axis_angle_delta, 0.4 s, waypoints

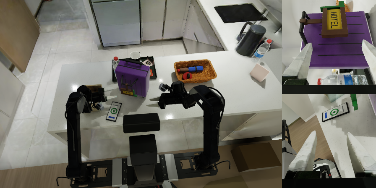R 344 -72 162, 19 92 -35, 86 -33 -40, 50. L 452 159 138, 11 -99 1, -1 -1 -100, 85. Camera -155 9 1018, 55 -3 -83, -9 -100 -2

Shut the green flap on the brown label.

done
